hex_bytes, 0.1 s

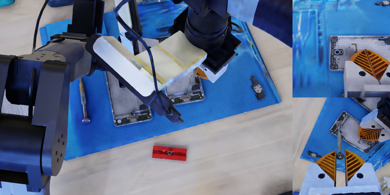R 91 625 284, 3 100 -1, -72 2 69, 15. L 46 754 344, 86 49 13, 16 -2 -99, 0. Camera 771, 0 94 33, 100 0 0

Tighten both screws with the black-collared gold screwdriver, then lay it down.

800800800800800800E1B8027FD804800800800FFF
